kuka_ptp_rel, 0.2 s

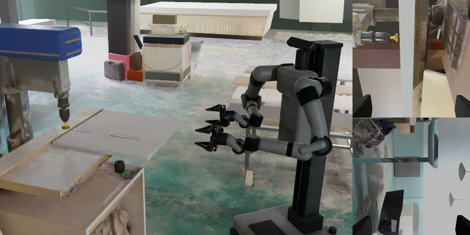R joints 4 53 -62 -144 -99 89 -14, 424 -197 6, 92 -40 0, 0 -1 100, 60. L joints -5 39 -30 -121 -60 5 -3, 579 35 2, 84 -54 0, -1 -1 -100, 59. Torso joints 480. Base. Camera 1263 1603 718, -33 -88 -34, -94 35 0

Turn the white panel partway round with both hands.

R: GRIP(60.5)
L: GRIP(60.3)
SET_base({forward 6.6, left 7.6, turn_left -0.18})
